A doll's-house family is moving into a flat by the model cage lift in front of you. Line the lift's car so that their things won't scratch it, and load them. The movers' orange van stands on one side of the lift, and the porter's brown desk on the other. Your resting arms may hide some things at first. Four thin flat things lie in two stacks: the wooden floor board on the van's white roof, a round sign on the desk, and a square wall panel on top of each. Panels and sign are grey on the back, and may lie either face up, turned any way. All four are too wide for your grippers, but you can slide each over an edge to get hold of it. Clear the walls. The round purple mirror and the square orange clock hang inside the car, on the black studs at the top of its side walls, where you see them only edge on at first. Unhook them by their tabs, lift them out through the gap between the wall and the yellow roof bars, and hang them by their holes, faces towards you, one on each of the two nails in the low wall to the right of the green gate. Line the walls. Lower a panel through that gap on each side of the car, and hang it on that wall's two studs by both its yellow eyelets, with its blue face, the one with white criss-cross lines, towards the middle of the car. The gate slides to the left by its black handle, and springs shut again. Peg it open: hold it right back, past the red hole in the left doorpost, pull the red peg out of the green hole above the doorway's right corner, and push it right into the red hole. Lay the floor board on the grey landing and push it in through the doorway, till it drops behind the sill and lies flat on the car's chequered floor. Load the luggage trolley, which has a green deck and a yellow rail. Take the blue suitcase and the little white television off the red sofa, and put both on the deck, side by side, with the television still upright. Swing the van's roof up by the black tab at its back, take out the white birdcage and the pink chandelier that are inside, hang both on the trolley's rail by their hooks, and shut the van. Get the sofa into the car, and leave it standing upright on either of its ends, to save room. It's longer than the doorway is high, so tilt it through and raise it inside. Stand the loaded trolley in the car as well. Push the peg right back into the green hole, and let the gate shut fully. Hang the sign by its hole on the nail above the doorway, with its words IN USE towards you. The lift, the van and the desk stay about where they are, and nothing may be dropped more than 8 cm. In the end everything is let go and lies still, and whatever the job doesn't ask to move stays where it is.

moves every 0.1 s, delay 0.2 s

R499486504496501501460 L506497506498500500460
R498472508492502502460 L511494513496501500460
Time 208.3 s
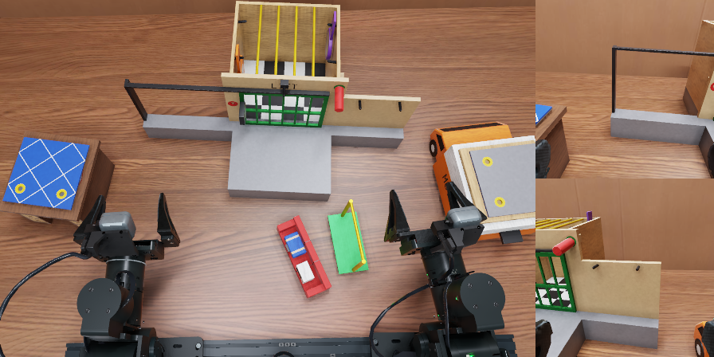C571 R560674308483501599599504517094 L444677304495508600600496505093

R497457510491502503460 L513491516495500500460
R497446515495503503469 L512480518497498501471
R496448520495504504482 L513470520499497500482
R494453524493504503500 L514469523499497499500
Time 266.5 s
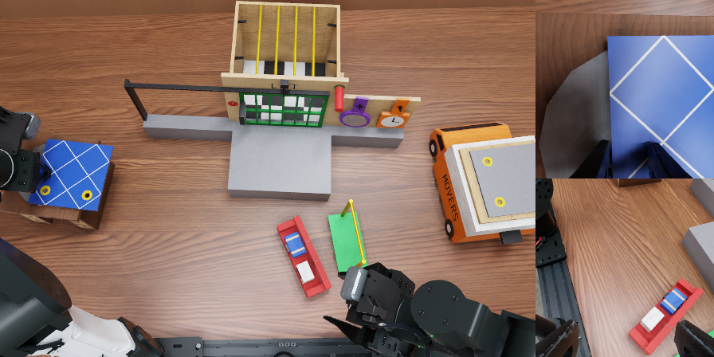C571 R521669264425560528534499594060 L398691320514595528598490486021

R499506493498498496500 L510505496496501499500
R500506494498499496500 L510505496496501499500
R501506497499500496500 L510505497497501499500
R503506499499501497500 L510504497497501499500
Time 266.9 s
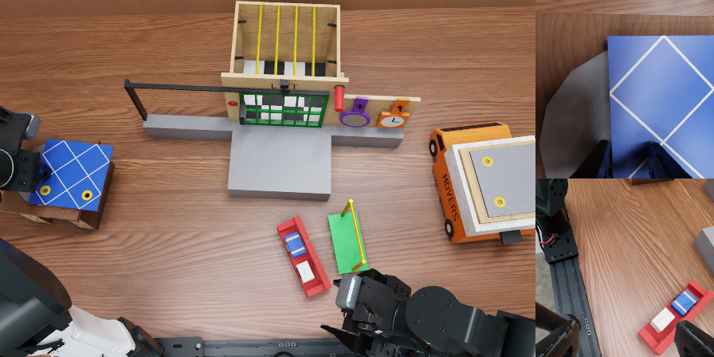C571 R520668261425562524530500595060 L398691320514595528598490486021

R503507501499502497500 L510505496496501499500
R503507501499502497500 L510505496496501499500
R503507501499502497500 L510505496497501499500
R503507500499501497500 L510505497497501499500
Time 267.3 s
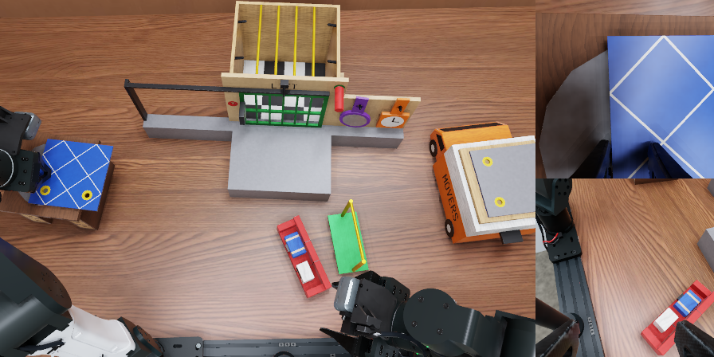C571 R519668260425562522529501596060 L398691320514595528598490486021

R503507500500501497500 L510505496496501499500
R503507500500501497500 L510505496496501499500
R503507501500501497500 L510505496496501499500
R503507501499501497500 L510505496497501499500
R503507501499501497500 L510505497497501499500
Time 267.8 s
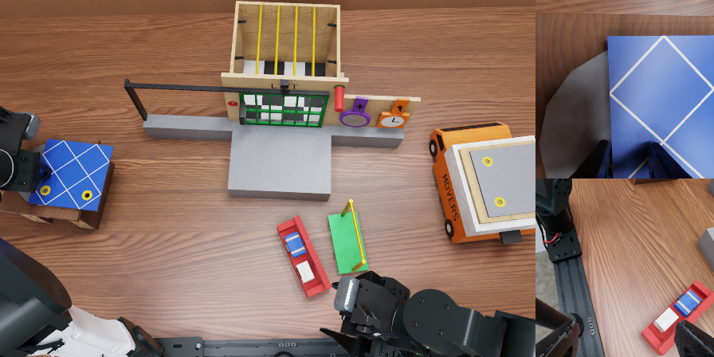C571 R519668260425562522529501596060 L398691320514595528598490486021

R503507500499501497500 L510505496496501499500
R503507500500501497500 L510505496496501499500
R503507501500501497500 L510505496496501499500
R503507501499502497500 L510505496497501499500
R503507501499501497500 L510505497497501499500
R503507501499501497500 L510505496496501499500
R503507500499501497500 L510505496496500499500
R503507500500501497500 L510505496496501499500
R503507501500501497500 L510505496496501499500
R503507501499501497500 L510505496496501499500
R503507501499501497500 L510505497497501499500
R503507500500501497500 L510505497497501499500
R503507500500501497500 L510505496496501499500
R504507501500502497500 L510505496496501499500
R495495505503500497474 L504501498496501499500
R487483509506498497474 L498498499497501499500
R486482509507498497488 L496496501497501499500
R478476514511496498500 L494484502
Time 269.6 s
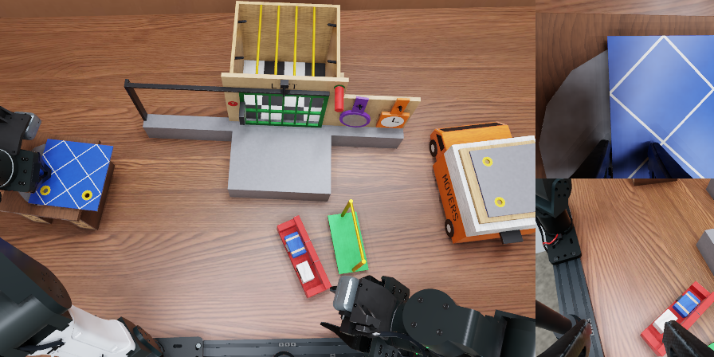C571 R518666261425562523529500596041 L398691319515595528598489486021

R470469519515495498500 L493472503
R460465527518495499500 L492458498504496504500
R459469533519495498500 L492450492508492507500
R465478533518497497500 L497456484509488507500
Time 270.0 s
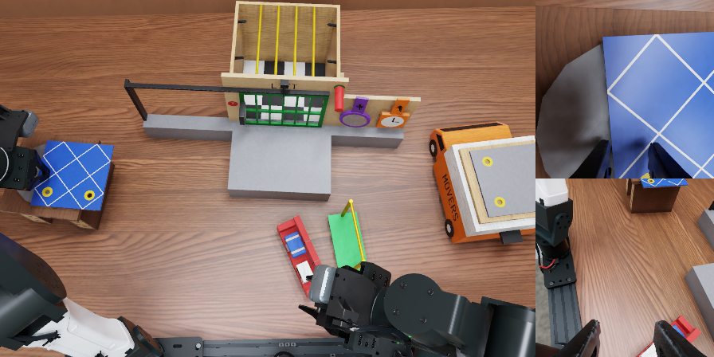C571 R508654265422558525525491596035 L398688319518596523598485486021

R472484531517497497500 L500457482510485509500
R475488528515498497500 L505466478509484507500
R486492520511499497500 L504479484506487505500
R485492521511499497500 L503483483505487504500
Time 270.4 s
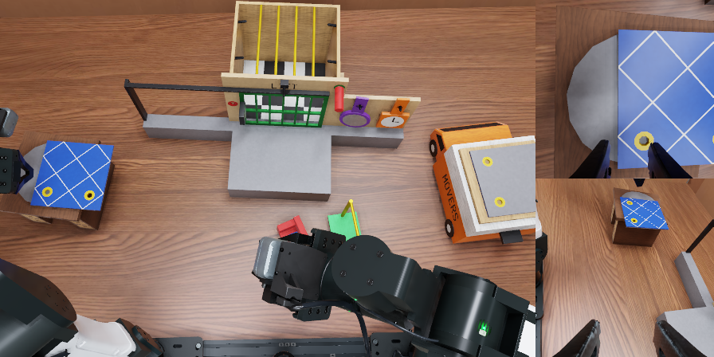C571 R494645276421553531521475595035 L397678314510594532599491495021

R482492526512499498500 L503483481506485505500
R476490531513499498500 L503479477507483506500
R485498522510499496500 L502479482506487506500
R485498523510499496500 L502481483506486505500
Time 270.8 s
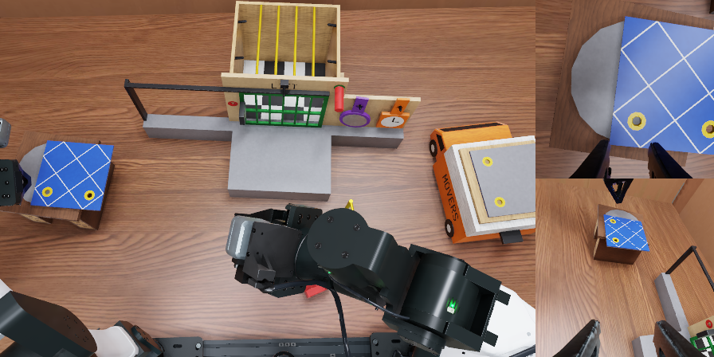C571 R486640283420547536521465591035 L398675309503593538600494507021

R483495528512500497500 L502483481506485505500
R478493534513500498500 L503482477507483505500
R485500524510500496500 L502482482507487505500
R484504523511499495500 L502482482507486505500
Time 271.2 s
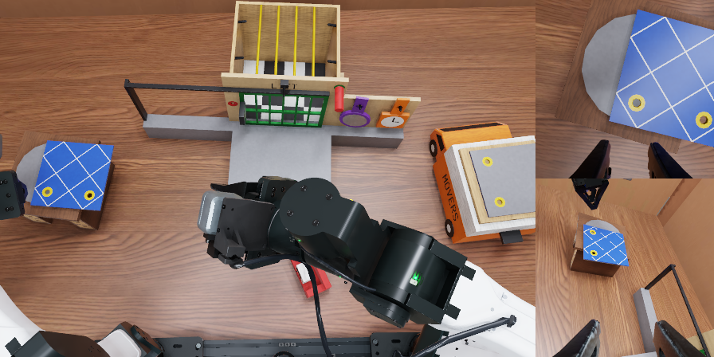C571 R479637292419543541520455587035 L399671304494590543598498519021

R480504526513499496500 L502484480507485505500
R475506532515499495500 L503481476507483506500
R472517527516498492500 L503478474508481507500
R469523521518497491500 L503478473509480507500
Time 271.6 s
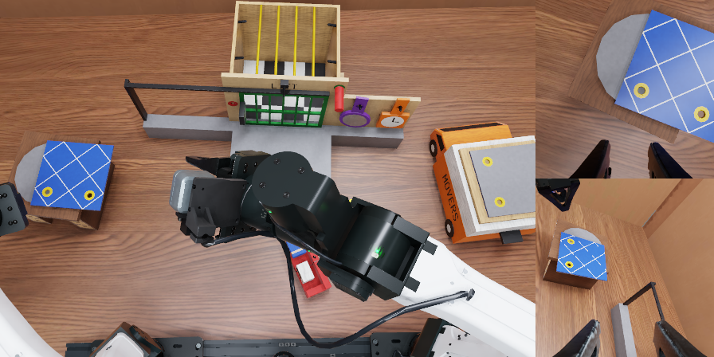C571 R471635300419537545519445581035 L400667298485587547595500531021

R474523515516498492500 L502482475508481506500
R475528509516498491500 L502482474508481506500
R472533501517497490500 L502482473508480506500
R473538497515496489500 L502483475508481505500
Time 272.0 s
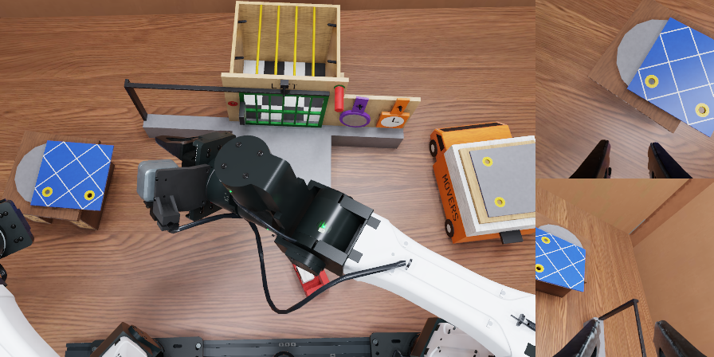C571 R460639308418531548516431571035 L402662291471581551589503546021

R475549495515497486500 L502482474508481505500
R476555493515498485500 L502483472508480505500
R479555492514498486500 L502485473508481505500
R480558490515498485500 L503485471508480505500
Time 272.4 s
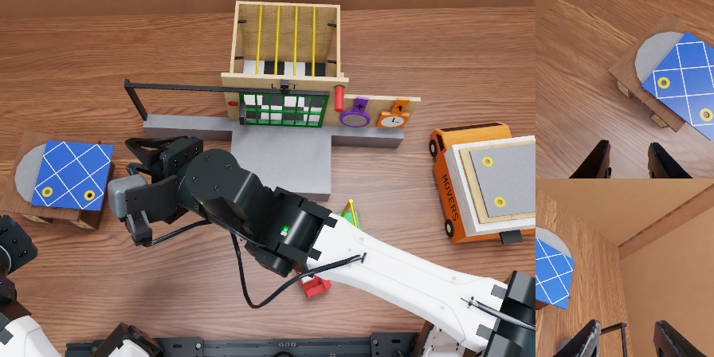C571 R450643308416524549511419557035 L403657285459575552580503560021

R481558489516498486500 L504486470508480504500
R483556488515499486500 L504487471507481504500
R485560487514499485500 L502491479505486503500
R486560487515500486500 L500495486503490501500
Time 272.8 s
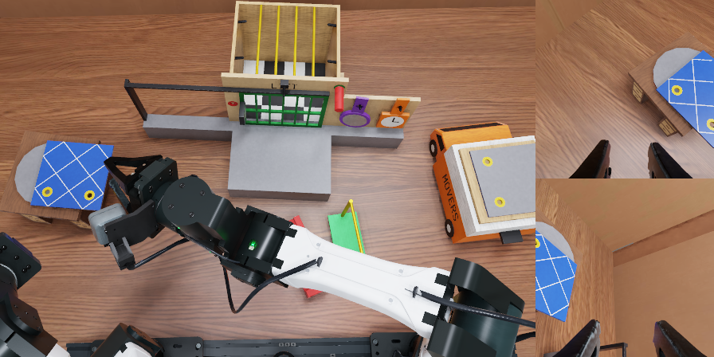C571 R441652305415519549504410543035 L404652277446567550569501573021

R487560486515500486500 L499499491501493500500
R489566488514501486500 L501499493500495500500
R490567491514502487500 L501499494500496501500
R491567493513503487500 L501498494500497501500
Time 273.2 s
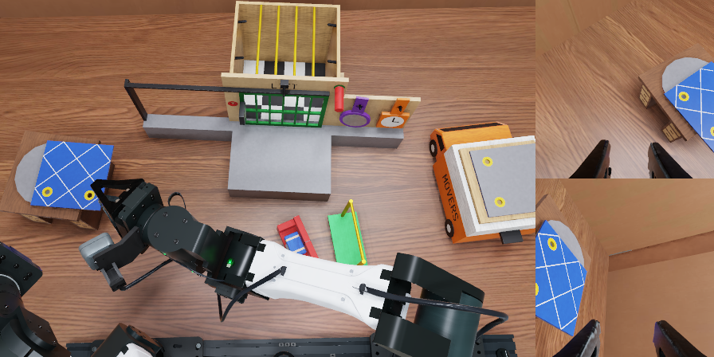C571 R434663301415515550499404528035 L404650274441565548563499578021

R497557495509503487500 L501498494
R500551496507503488500 L502498495
R501544497506503491500 L502498496
R500545497505503492500 L502498496
